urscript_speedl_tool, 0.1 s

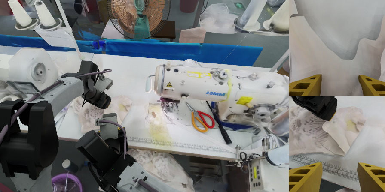R -115 552 250, -13 56 82, 99 0 16, 41. L -199 627 432, 9 94 33, 90 7 -43, 42. Camera 670, 0 80 59, 100 0 0

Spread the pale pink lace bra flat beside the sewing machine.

speedl(in_tool([0.008, -0.120, 0.100, 0.05, 0.19, 0.01]), a=5) # right
rq_move(146) # right
speedl(in_tool([0.000, 0.000, 0.000, 0.00, 0.00, 0.00]), a=5) # left
rq_move(140) # left
